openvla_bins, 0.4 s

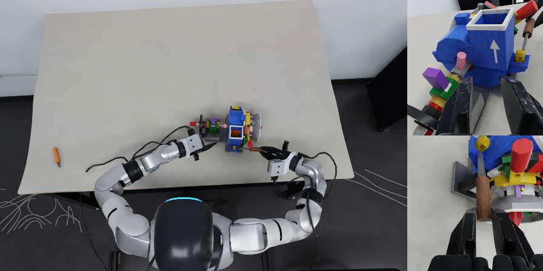R 201 51 1003, -73 -31 61, 3 -91 -42, 13. L 29 12 990, 87 -27 42, 34 93 -11, 25. Camera 1051, -1 -34 -94

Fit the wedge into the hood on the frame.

126 126 128 129 126 127 0 128 128 128 128 128 128 80
